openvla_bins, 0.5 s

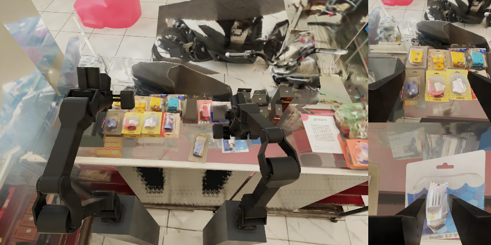R 212 69 915, -1 43 90, 100 1 0, 27. L -257 -93 748, 2 -25 97, 100 2 -2, 86. Camera 852, 1 -54 -84

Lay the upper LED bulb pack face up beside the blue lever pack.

136 136 126 128 128 128 69 128 128 128 128 128 128 255
